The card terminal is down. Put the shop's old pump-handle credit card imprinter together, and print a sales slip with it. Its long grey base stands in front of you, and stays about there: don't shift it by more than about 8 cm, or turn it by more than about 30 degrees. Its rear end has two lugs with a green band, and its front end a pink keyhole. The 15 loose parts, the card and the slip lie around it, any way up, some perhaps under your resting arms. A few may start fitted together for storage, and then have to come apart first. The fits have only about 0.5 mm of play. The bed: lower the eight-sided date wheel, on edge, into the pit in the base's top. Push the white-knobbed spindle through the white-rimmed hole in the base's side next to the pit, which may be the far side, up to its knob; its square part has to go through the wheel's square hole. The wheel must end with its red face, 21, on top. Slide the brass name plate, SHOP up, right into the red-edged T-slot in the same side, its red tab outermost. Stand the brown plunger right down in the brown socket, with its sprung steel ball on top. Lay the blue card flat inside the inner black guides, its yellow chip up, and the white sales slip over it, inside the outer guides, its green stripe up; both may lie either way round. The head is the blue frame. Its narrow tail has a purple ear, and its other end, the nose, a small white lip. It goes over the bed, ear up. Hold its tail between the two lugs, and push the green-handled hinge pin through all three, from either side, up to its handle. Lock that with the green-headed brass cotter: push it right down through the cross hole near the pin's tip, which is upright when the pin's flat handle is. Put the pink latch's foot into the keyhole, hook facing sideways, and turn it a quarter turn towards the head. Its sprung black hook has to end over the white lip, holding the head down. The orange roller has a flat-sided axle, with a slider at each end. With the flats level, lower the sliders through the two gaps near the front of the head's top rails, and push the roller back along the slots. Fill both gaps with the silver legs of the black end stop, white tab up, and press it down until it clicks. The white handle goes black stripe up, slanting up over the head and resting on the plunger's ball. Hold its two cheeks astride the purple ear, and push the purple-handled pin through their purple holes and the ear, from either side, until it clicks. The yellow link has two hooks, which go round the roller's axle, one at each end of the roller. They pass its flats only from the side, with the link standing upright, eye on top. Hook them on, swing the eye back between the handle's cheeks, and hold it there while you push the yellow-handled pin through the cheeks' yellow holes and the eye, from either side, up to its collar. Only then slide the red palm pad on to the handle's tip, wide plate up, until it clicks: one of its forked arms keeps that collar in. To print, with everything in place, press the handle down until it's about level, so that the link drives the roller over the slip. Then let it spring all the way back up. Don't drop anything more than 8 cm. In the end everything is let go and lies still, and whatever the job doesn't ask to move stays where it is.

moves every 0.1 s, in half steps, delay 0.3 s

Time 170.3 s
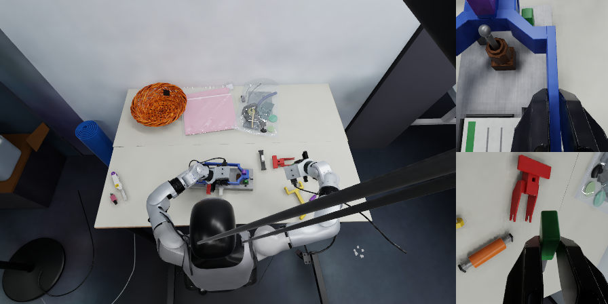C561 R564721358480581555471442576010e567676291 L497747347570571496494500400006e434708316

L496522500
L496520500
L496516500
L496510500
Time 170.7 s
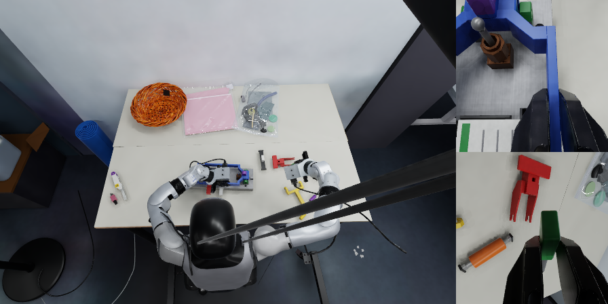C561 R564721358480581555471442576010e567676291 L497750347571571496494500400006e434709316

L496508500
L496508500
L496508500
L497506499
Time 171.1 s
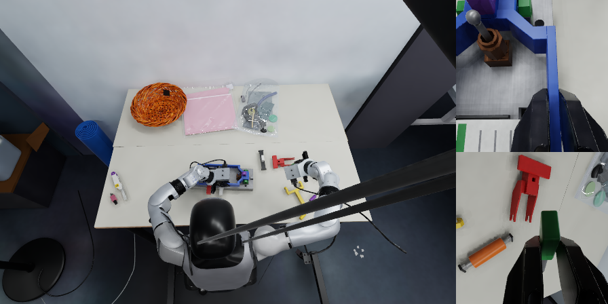C561 R564721358480581555471442576010e567676291 L497751347570571496494500400006e434709316

L497504499
hold
hold
hold
hold
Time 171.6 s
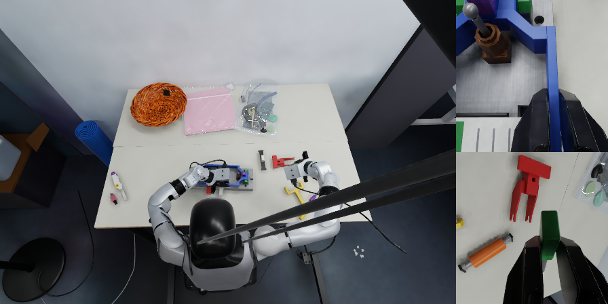C561 R564721358480581555471442576010e567676290 L497751347570571496495500400006e434709316

R493510492500492494491
R487520481500484489491
R478532470501474480491
R473538463500468477491
R468542461500462472491
R468542461500460470491
R468544459500460470491
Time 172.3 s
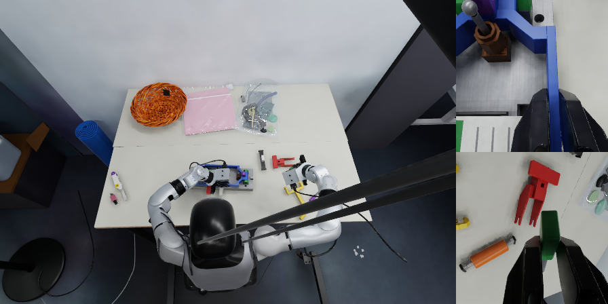C561 R562726353481583553457445572010e568678287 L497752347570571496495500400006e434709316

R468542459500462470491
R470544458500462470491
R471546455500462470491
R473548455500460470491
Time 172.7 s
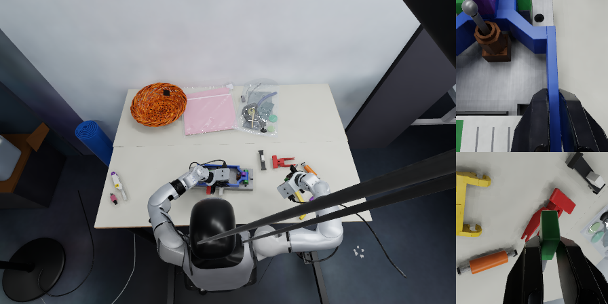C561 R557733347484586549434454559010e569680283 L497752347570571496495500400006e434709316

R473546455500462470491
R471546455498462471491e499492498
R470546454498462473491e497488503
R466540461502460471491
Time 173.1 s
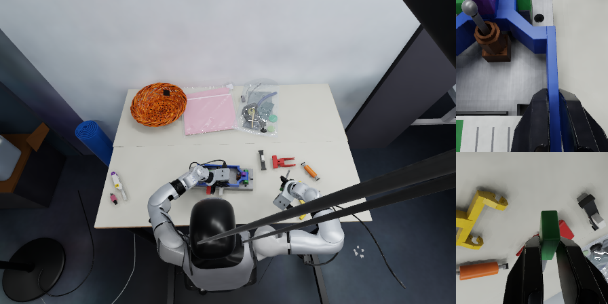C561 R552741338489589545414469540010e569680281 L497751347570571496495500400006e434709316

R464530471507458474491
R466534466506460475491
R474538458500466477491
R479528467500476483491
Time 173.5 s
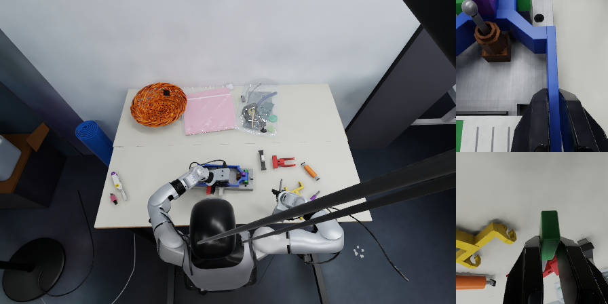C561 R547747332493590543404482522010e569680282 L497751347570571496495500400006e434709316

R485524471500482487491
R486524473498484488491
R487524475498484490491
R491522482498490494491
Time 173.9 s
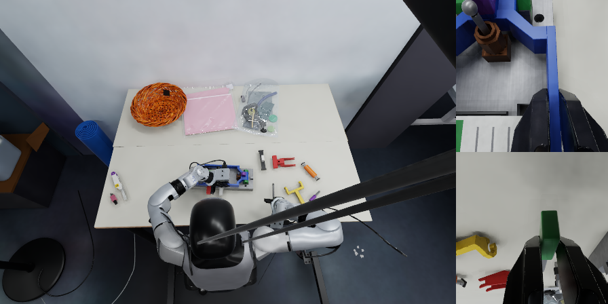C561 R544752328497590544400494506010e568680286 L497751347570571496495500400006e434709316

R496520484
R498520488
R500520489
R500520489e502516506
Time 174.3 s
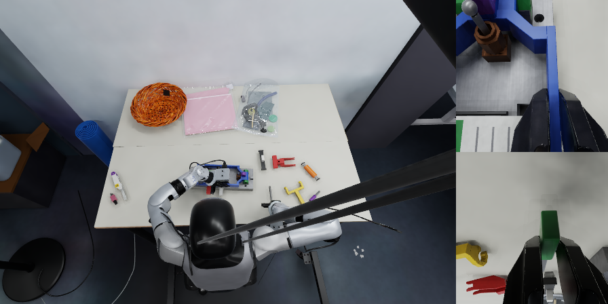C561 R542756326498590543400498498010e568680290 L497751347570571496495500400006e434709316

R500518489e504516500
R496504500
R495496504
R497498497
